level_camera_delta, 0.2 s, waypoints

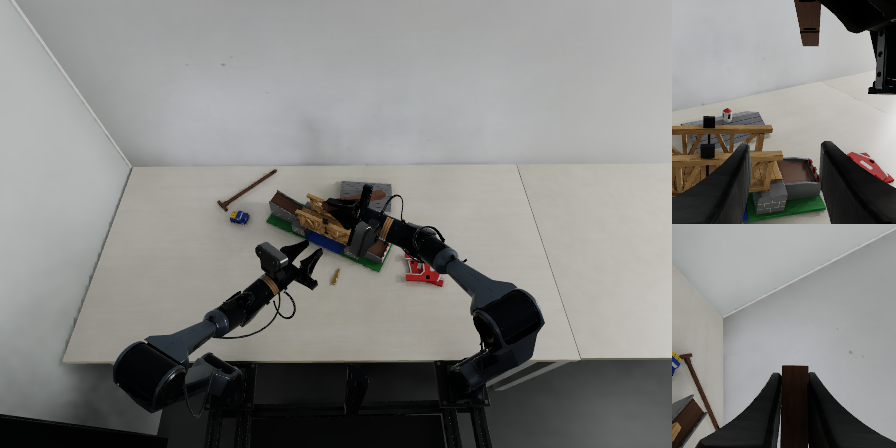R -16 733 506, -91 -4 42, 22 -89 41, 14. L -70 836 446, 66 11 74, 75 -16 -65, 40. Camera 1070, -1 85 53, 100 1 0

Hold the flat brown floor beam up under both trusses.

R512458504473506533486 L500500500499500500501
